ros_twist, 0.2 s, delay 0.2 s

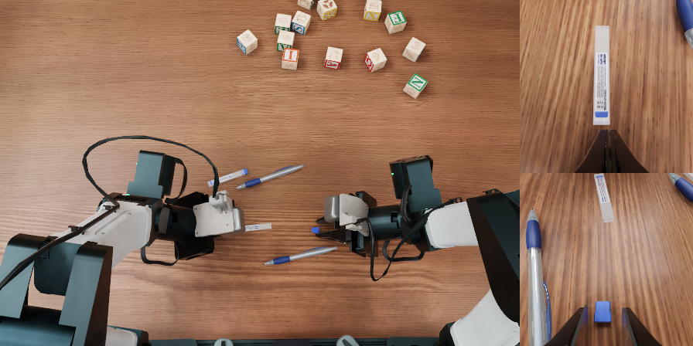R 220 -65 13, 4 83 -55, 100 -6 -2, 24. L 216 112 15, 4 -64 -77, -99 -10 3, 4. Camera 30 54 898, 32 -1 -95, -1 -100 0

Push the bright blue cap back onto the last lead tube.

right_twist: {linear: {x: -0.002, y: 0.001, z: 0.000}, angular: {x: 0.00, y: 0.00, z: 0.00}}
right_gripper: {position: 0.024}
left_twist: {linear: {x: 0.000, y: 0.000, z: 0.000}, angular: {x: 0.00, y: 0.00, z: 0.00}}
left_gripper: {position: 0.000}
